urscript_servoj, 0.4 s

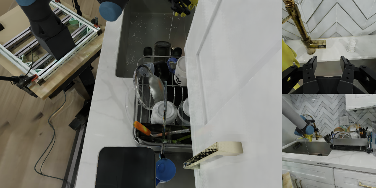R joints -160 -65 118 -194 -76 -8, 554 411 412, 62 49 -61, 59 -81 -5, 50. Camera 866 -243 951, -30 34 -89, 75 66 -1
servoj([-2.7890, -1.1415, 2.0665, -3.3798, -1.3248, -0.1339])
rq_move(106)

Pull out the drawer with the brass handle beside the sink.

servoj([-2.9905, -1.4357, 2.2915, -3.1592, -1.2187, -0.1256])
